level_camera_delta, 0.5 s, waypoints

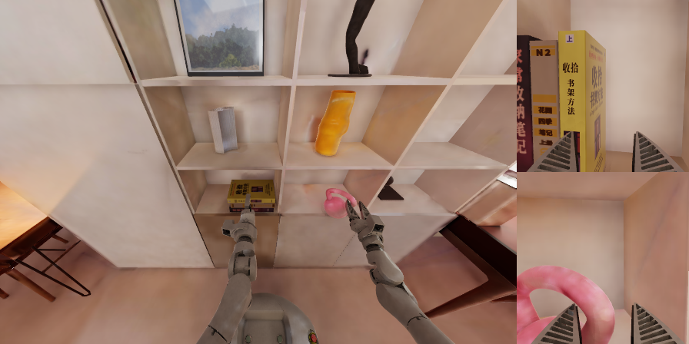R 508 591 527, 19 0 98, 98 0 -19, 55. L -53 564 520, 0 17 99, 0 -99 17, 59. Base. Camera 717, 0 59 81, 100 0 0

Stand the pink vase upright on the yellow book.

R500501505499500500457 L500500501500500500501 B500500500
